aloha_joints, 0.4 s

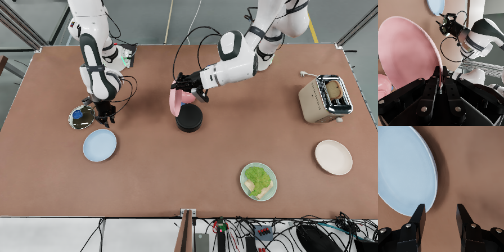R joints 68 21 -44 -139 120 183 18, 499 -458 78, 49 -6 -87, -81 33 -48, 41. L joints -51 10 6 -114 -78 135 18, 415 -51 328, -11 -85 -52, -8 -52 85, 7. Camera 822 26 940, -33 -1 -94, 0 100 -1
[-0.888, 0.178, 0.111, -1.988, -1.370, 2.356, 0.310, 0.08, 1.184, 0.368, -0.765, -2.419, 2.102, 3.195, 0.319, 0.47]

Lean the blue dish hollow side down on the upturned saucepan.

[-0.836, 0.412, 0.045, -1.842, -1.803, 2.301, 0.636, 0.00, 1.346, 0.491, -0.973, -2.441, 2.199, 3.115, 0.137, 0.40]
